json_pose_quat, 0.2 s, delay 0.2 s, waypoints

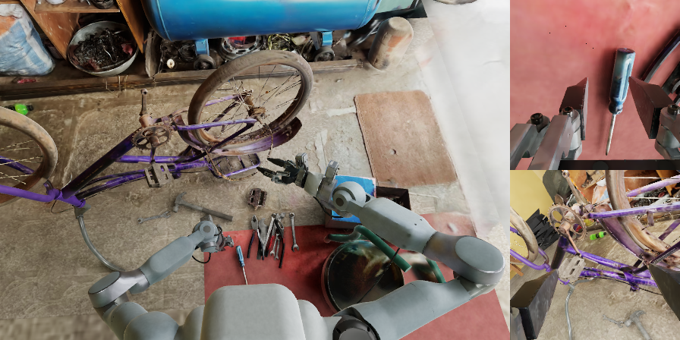R 522 -59 556, 51 84 -18, 64 -51 -57, 79. L 338 98 84, 0 -21 -98, 30 -93 20, 35. Camera 66 -7 1555, 40 -2 -92, -5 -100 0
{"right": {"position": [0.522, -0.059, 0.556], "rotation": [0.471, -0.752, -0.156, -0.434], "gripper": 0.079}, "left": {"position": [0.338, 0.098, 0.084], "rotation": [0.105, 0.983, 0.150, -0.018], "gripper": 0.035}}

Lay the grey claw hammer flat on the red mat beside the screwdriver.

{"right": {"rotation": [0.470, -0.753, -0.156, -0.433]}, "left": {"position": [0.431, 0.173, 0.094], "rotation": [0.033, 0.944, 0.328, 0.036], "gripper": 0.056}}
